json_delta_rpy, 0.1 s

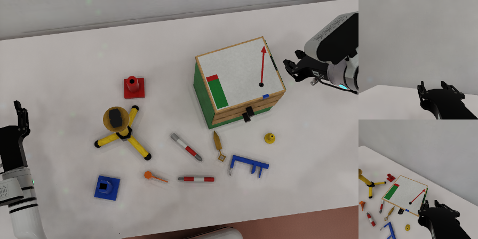R 431 -298 222, 56 15 -81, 42 -90 12, 26. L 485 344 152, 99 9 4, 9 -100 1, 62. Camera 171 13 935, 25 -6 -97, -23 -97 0

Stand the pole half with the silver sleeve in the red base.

{"right": {"position": {"x": -8.4, "y": 11.1, "z": 1.0}, "rotation": {"roll": -0.2, "pitch": 0.4, "yaw": 0.2}}}
